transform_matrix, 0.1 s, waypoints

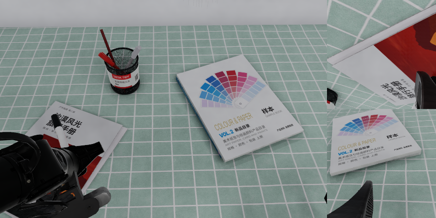R 161 -290 133, 92 11 -37, 8 -99 -10, 100. L 261 209 84, 45 11 -89, -42 90 -10, 14. Camera 17 39 569, 61 -2 -79, -4 -100 0
right matrix: 0.379 0.077 0.922 0.161 -0.067 -0.992 0.111 -0.290 0.923 -0.104 -0.371 0.133; gripper: 0.100
left matrix: -0.786 -0.425 0.450 0.261 -0.423 0.899 0.111 0.209 -0.452 -0.102 -0.886 0.084; gripper: 0.014

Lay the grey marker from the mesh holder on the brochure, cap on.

right matrix: 0.378 0.077 0.922 0.161 -0.067 -0.992 0.110 -0.290 0.923 -0.103 -0.370 0.133
left matrix: -0.917 -0.119 0.380 0.210 -0.067 0.987 0.148 0.233 -0.393 0.111 -0.913 0.026; gripper: 0.000
